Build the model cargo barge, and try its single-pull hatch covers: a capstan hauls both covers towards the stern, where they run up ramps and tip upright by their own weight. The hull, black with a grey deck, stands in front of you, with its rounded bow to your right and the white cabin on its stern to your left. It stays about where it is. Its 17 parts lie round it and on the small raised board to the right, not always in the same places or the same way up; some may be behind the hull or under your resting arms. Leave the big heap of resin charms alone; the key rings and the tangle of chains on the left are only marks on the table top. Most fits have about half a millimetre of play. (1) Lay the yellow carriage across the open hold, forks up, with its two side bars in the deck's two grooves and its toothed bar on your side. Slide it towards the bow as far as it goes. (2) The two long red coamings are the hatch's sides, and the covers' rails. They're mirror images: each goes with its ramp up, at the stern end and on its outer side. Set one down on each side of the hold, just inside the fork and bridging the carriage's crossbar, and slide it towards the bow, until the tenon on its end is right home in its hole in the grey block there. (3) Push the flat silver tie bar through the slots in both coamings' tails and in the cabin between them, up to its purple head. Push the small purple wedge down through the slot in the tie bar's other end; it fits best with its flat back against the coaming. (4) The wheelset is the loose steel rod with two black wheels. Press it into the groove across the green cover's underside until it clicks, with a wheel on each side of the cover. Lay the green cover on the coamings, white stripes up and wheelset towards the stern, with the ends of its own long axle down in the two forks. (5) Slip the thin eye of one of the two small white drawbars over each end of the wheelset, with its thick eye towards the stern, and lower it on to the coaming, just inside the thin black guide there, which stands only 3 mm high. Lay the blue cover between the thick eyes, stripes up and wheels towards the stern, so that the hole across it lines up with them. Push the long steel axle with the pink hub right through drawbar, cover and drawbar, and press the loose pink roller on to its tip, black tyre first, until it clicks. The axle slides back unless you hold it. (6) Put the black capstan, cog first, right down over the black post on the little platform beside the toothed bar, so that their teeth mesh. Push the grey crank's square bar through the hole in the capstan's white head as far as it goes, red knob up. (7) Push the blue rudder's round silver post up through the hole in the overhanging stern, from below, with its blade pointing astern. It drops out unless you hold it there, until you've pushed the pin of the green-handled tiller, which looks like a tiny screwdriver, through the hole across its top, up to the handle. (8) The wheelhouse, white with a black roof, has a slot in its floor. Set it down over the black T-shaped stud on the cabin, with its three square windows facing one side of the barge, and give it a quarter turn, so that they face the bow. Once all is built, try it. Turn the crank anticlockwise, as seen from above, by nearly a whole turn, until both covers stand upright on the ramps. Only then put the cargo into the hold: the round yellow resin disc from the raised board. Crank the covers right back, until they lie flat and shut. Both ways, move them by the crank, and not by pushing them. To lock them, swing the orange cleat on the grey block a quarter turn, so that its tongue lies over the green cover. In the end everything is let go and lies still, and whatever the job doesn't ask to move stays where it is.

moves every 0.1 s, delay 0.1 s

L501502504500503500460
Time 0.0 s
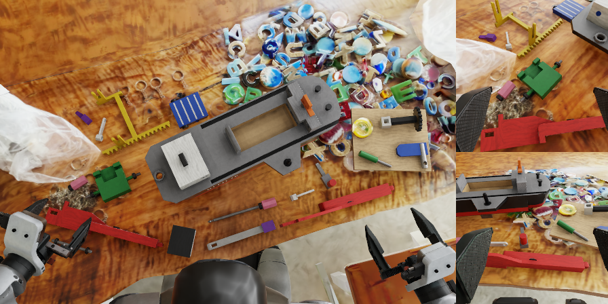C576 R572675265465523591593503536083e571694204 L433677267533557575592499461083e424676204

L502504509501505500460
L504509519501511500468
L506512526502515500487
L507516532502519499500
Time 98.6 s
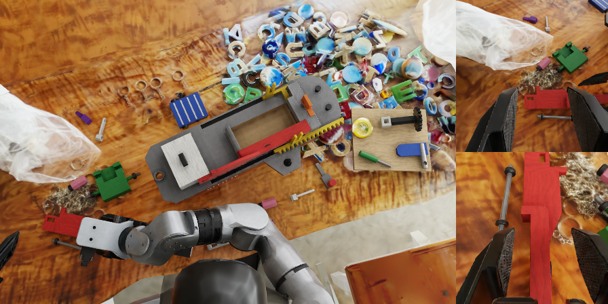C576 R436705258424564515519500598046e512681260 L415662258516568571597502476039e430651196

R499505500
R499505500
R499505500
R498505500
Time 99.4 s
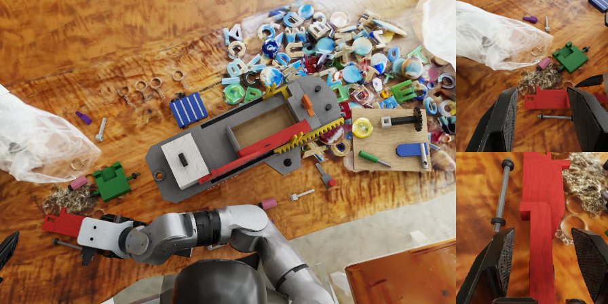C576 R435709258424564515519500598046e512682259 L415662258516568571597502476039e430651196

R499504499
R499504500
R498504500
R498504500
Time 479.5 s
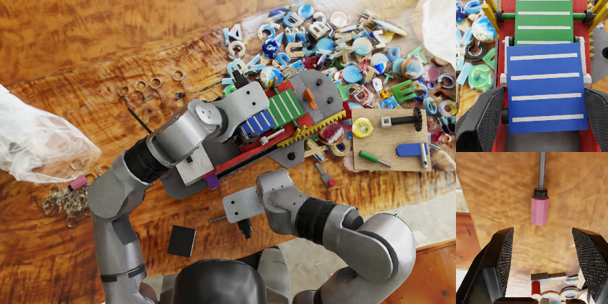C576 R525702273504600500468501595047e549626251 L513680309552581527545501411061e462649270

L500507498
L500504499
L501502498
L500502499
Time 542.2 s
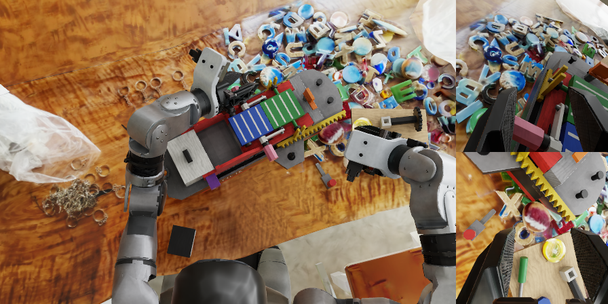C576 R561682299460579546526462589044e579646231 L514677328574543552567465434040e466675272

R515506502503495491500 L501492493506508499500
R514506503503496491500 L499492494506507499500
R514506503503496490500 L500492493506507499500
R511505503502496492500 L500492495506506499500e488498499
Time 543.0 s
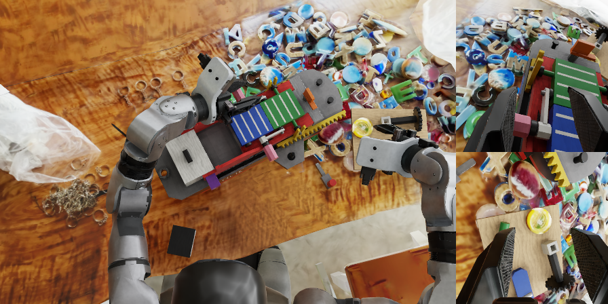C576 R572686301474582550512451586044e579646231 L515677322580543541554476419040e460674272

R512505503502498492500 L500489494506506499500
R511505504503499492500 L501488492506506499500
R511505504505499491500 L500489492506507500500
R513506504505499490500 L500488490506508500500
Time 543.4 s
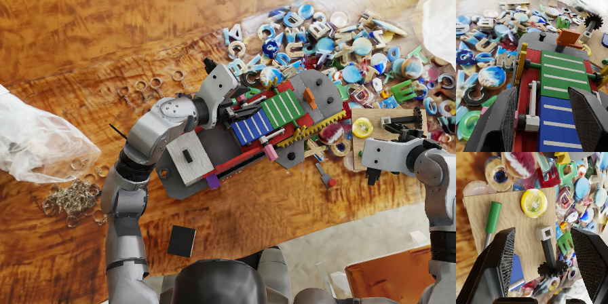C576 R578687303482582554507446584044e579647231 L517677318583545534546480414040e458674272

R513507504505499490500 L500488490507508500500
R508505503503498493500 L500487494506505498500
R508505503503499493500 L500487492506505499500
R509505504504499492500 L500488490505506500500
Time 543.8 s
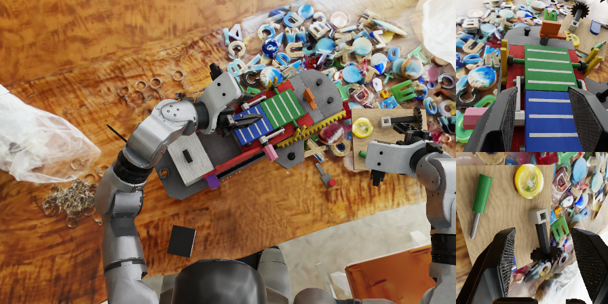C576 R582688304490581558501441581044e580648230 L517677314584546528539486409040e456673271

R513506505506499491500 L499488487506508501500
R512506504506499491500 L500488488505508500500
R510505504505498491500 L500488488505508500500
R509505504504498491500 L501487487505508499500
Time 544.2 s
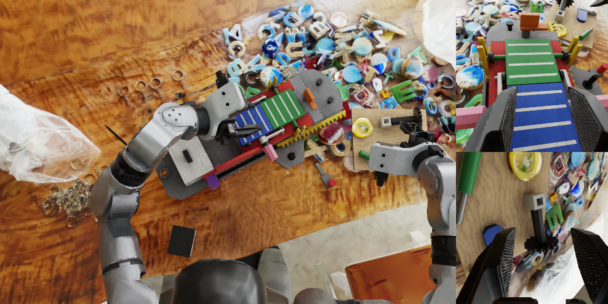C576 R588689305499577564495436576044e580648229 L518678308584550520529490405040e455672271

R509505504504498491500 L500487486506507500500
R508505504504498491500 L500487486506507499500
R506504503503498493500 L500487489505506499500
R503505503502498495500 L500488490504505498500
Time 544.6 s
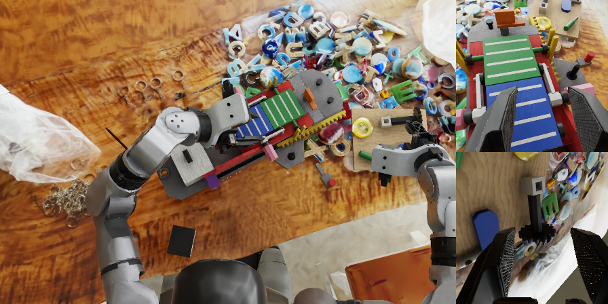C576 R592691306506573568488433573044e580649229 L519678303584553514520495402040e454671271

R502505503502499496500 L500487491503504498500
R502505504501499496500 L500487491503504498500
R501505504501498496500 L499488492503503498500
R500504504501498497500 L499488493503503497500
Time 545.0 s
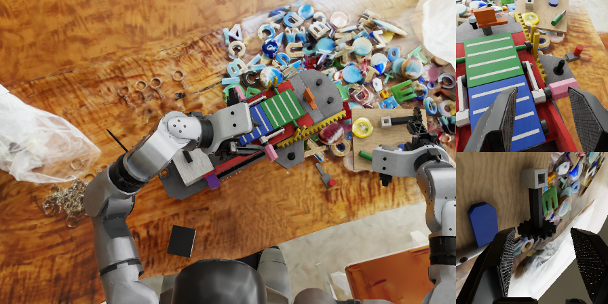C576 R593692307508571569484432572044e580649229 L519677299583555510514497401040e453670271

R501504503 L500487494503503497500
R499504503500499498500 L499488495502502497500
R499504503500499498500 L499488496502501497500
R499503503500499498500 L499487497503501497500
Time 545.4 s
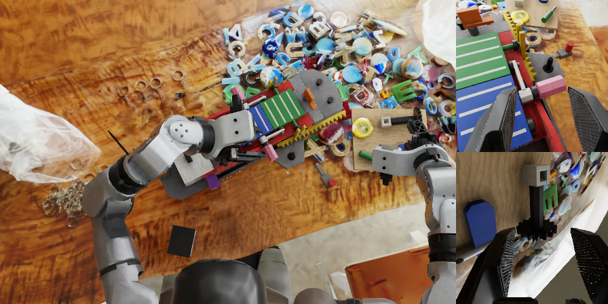C576 R594693308510570570483432571044e580649230 L519678296582556506509497400040e453669271

R499503502500498498500 L499487498503501496500
R499502502 L499486500503500496500
R499503502 L499487500502500496500
R498504502 L499487500502500496500
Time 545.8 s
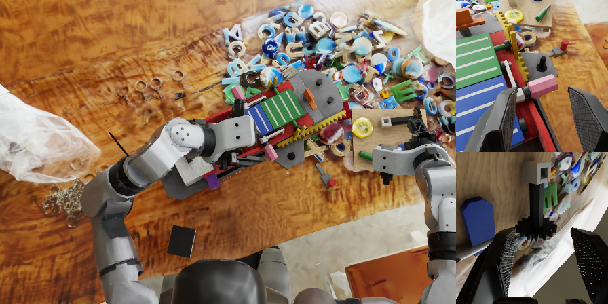C576 R595693309511570571481432571044e580649231 L520678294582557505507498400040e453669271

R497504503 L499487499502500496500
R497503503 L499487499503500496500
R498503503e501504502 L499487499503500496500
R498504503e501504501 L499486499503500496500
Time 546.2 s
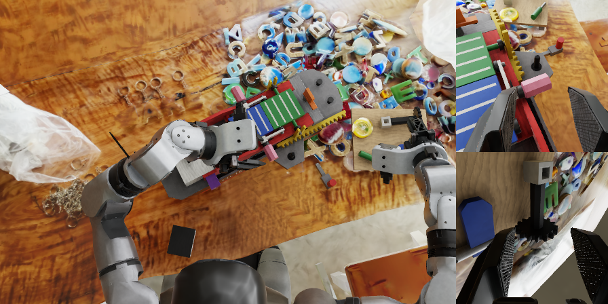C576 R595695309512571569480433572044e580649232 L520678292582558503505498400040e453669271

R495498506502498500500 L499487499502500496500
R494493509504498499500 L499486500502500496500
R496497506 L499486500503500495500
R497501504 L499486502503499495500
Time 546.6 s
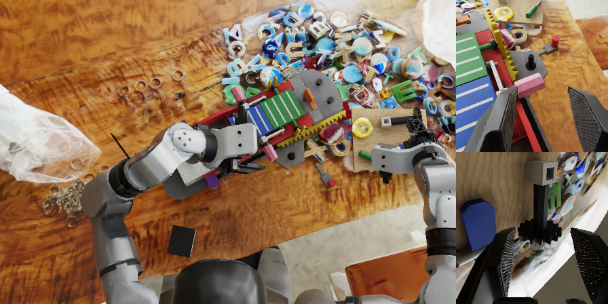C576 R595695310512570570480432571044e580650232 L520678291581558502503499400040e452669271

R496501503 L499486503502499495500
R497501502 L498487504501498495500e495496499
R497500502 L499487505501498495500e495496499
R497500502 L499487505502498495500
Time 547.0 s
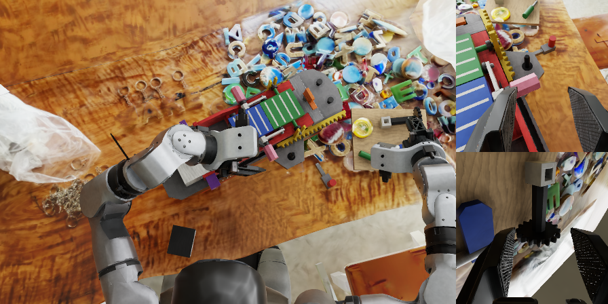C576 R595695310512570571480432570044e580650233 L520678290581559501502499400040e452668270

R497500502 L500487505502499495500
R497500501 L499487505502498495500
R497501501 L499486505502498495500
R496501501 L499486505502498495500
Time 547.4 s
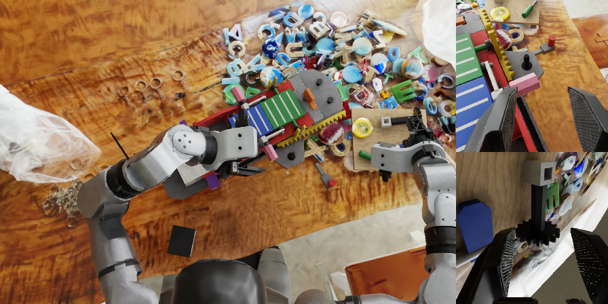C576 R595695310512570571479432570044e580650233 L520678290581559500502499400040e452668270

R497501501 L499486505502498495500
R497500501 L499486505502498495500
R497500501 L499486506502498495500
R497500501 L499486506502498495500
R497500501 L499486506502498495500
R497500501 L499486506503498495500
R497500501 L500486506503498495500
R497500501 L500486505502498495500
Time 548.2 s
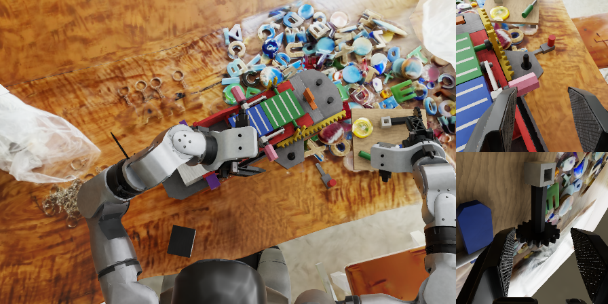C576 R595695310511570571479432570044e580650233 L520678290581559500502499400040e452668270

R498501501 L499486505502498495500
L499486505502498495500
L499486505502498494500
L499486506502498494500
L499486506502498494500
R500502502500500500481 L499486506502498495500
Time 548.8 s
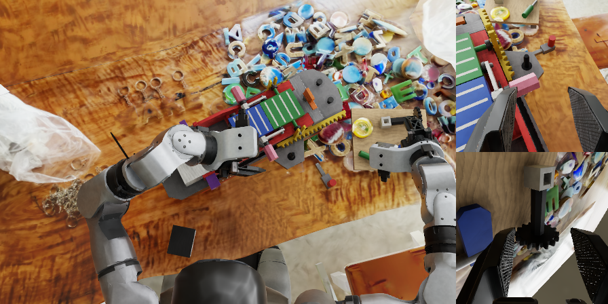C576 R594696310511570571479432570044e580650233 L520678290581558501502499400040e451668270

R500503503500500500481 L499487506502498495500
R501505504500500500490 L499487506502498495500
R501506505 L499487505502498495500
R502508505 L499487505502498495500
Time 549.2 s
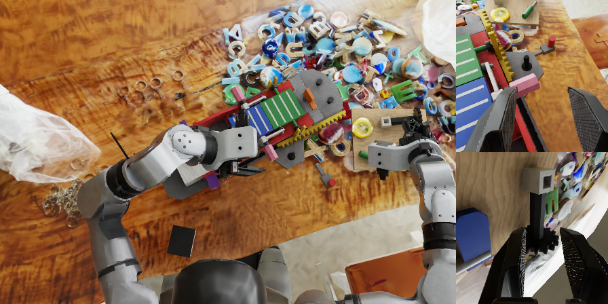C576 R594697312511570571478432570026e579650235 L520678290581558501502499400040e451668270

R502507504 L499487505502498495500
R502505502 L499487506502498495500
R502504502 L499487506502498495500
R502505502 L499490505501498496500
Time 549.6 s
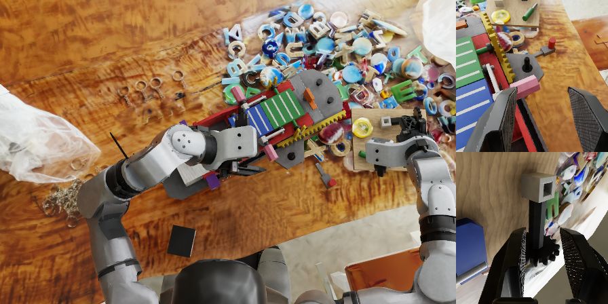C576 R594699314510570571478432570026e579650237 L520677290582558501502499400040e451668270

R502505502 L499491504501498496500
R501505502 L499491504501498496500
R502504502 L499492503501499497500
R503504502 L499492504501499497500
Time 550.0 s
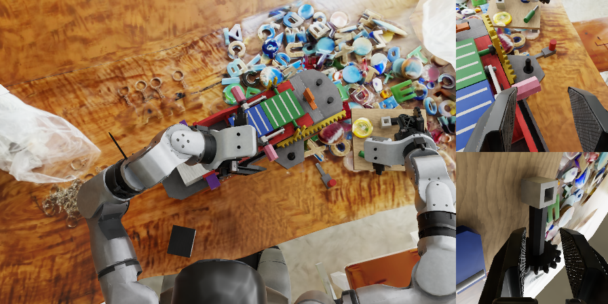C576 R593700315510570571478432570026e578651239 L520676290582557502502500400040e451668270

R503504502 L499493504501499497500
R502504501 L499492504501499497500
R502504501 L499492504501498497500
R503504502 L499493504501498497500
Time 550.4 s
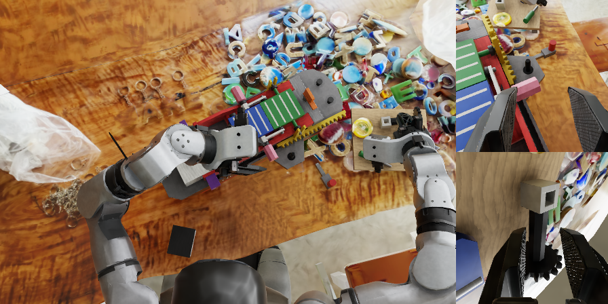C576 R593701316510570571478432570026e578651241 L520676290582557501502499400040e451668270

R503504502 L499492504502498497500
R503504501 L499492504501499497500
R503503501 L499492504501499497500
R503503501 L499492503501499497500
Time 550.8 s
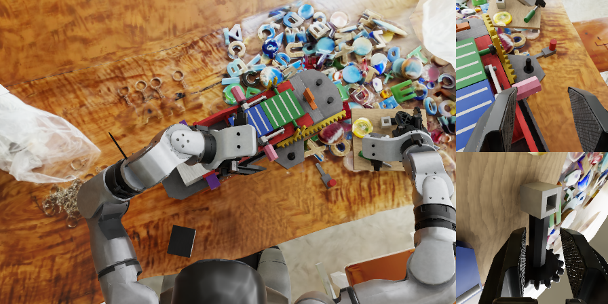C576 R593703317510570571478432570026e578652242 L520676290582557501502499400040e451668270

R503502500 L499492504502499497500
R503501499 L499492504502498497500
R502501499 L499492504501498497500
R502501499 L499492504501498497500
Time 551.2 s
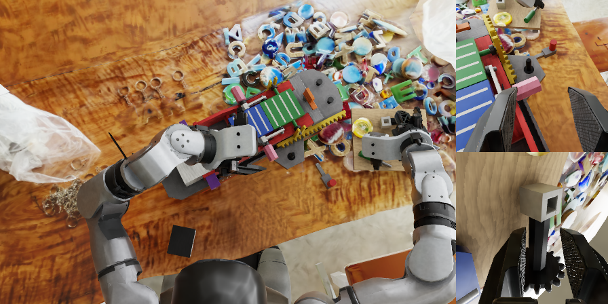C576 R594703318510570571478432570026e577652243 L520676290582557502502499400040e451668270

R502501499 L499492503501499497500
R503501498 L500492503501499497500
R503501498 L500492503501499497500
R503501498 L500492503501499497500
R503501498 L500492503501499497500
R503501498 L500492503501499497500
R503501498 L500492503501499497500
R503500498 L500492503501499497500
L500492503501499497500
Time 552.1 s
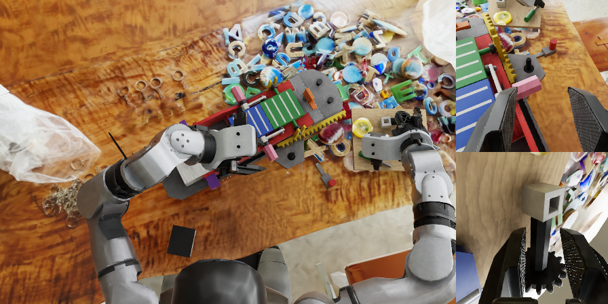C576 R594703318510570571478432570026e577652243 L520676290582557502502499400040e451668270

L500493502501499497500
L500495502
L500498501
hold
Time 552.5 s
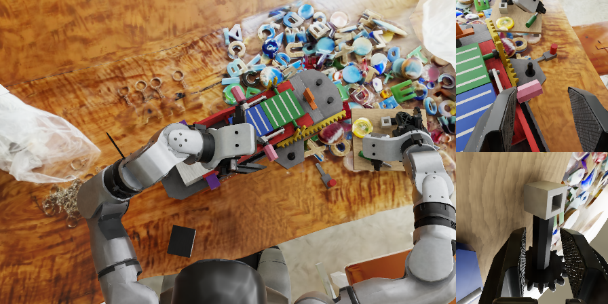C576 R594703317510570571478432570026e577652242 L520675291583555502503500400040e451668270

R500499501500500501473
R500499501500500501474
R499500500500500500486
R499501500500500500486
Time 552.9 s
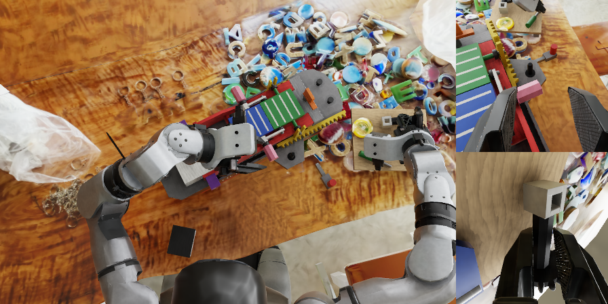C576 R595703317510570571479432570015e577652242 L520674291584555502503500400040e451668270

R499501500500500500486
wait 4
R499496501
R500493500
R499487500
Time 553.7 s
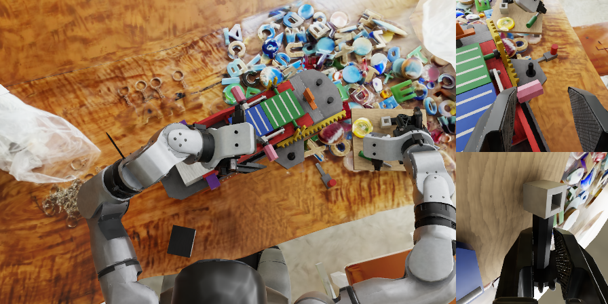C576 R594702317510570571479432570015e577652242 L520674291584555503503500400040e451668270

R499484500501500501490
R496483500
R492485499502500505490
R489486498503501508490
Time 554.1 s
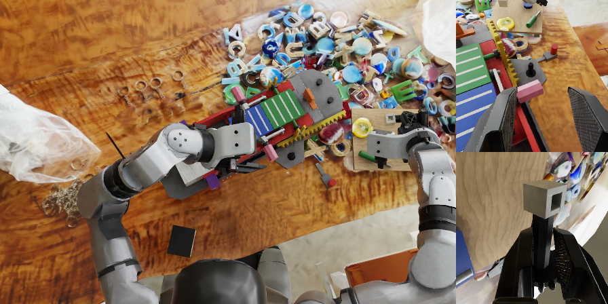C576 R594697317510569571481431570015e578650240 L520674291584555503503500400040e451668270

R489488498503502509490
R485489499505502511490
R483490498505502513490
R483490498506502514490
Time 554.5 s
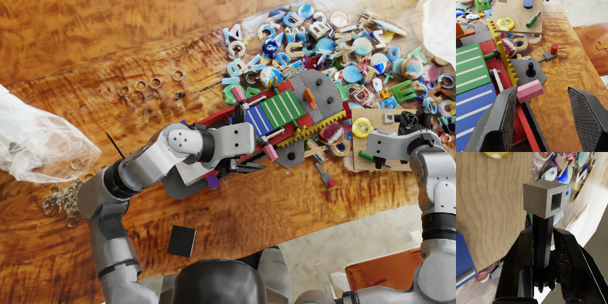C576 R591694315504567574492426567015e579650237 L520674291584555503503500400040e451668270

R481489499506502514490
R480490498506502514490
R480489498506502514490
R480490498506502514490
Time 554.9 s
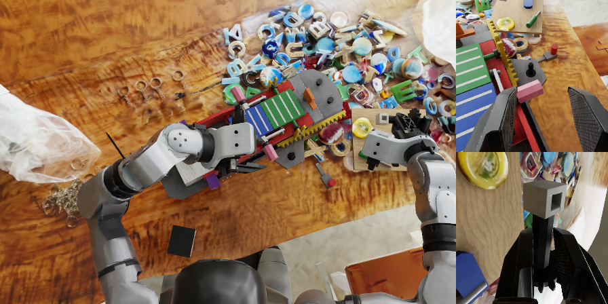C576 R586691314497563578507422563015e580650233 L520674291584555503503500400040e451668270

R480489498506502514490
R479489497506502514490
R484492499505501509490
R484492499504500509490
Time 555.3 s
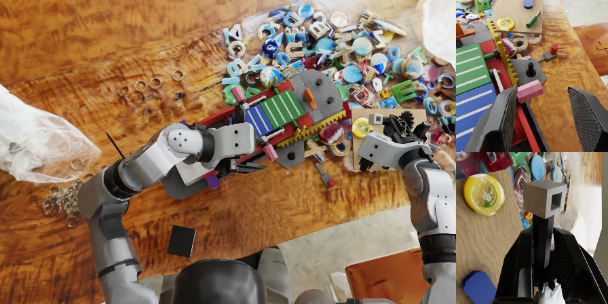C576 R581689313492557582522421557015e580650229 L520674291584555503503500400040e451668270

R484491499504501510490
R480489497505501513490
R485492498504500510490
R484492498504500510490
